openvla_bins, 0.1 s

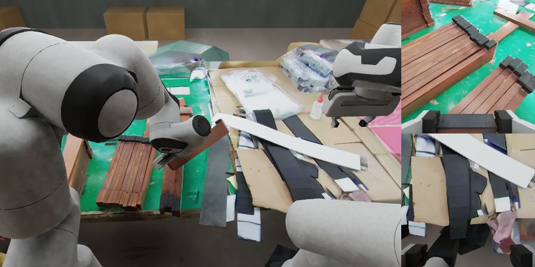R 458 -31 716, -3 78 63, 100 -2 7, 78. L -114 84 912, -42 38 82, 65 -51 57, 52. Camera 800, 1 -76 -65

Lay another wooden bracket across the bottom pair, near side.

128 128 128 128 128 128 254 123 123 133 124 134 129 136
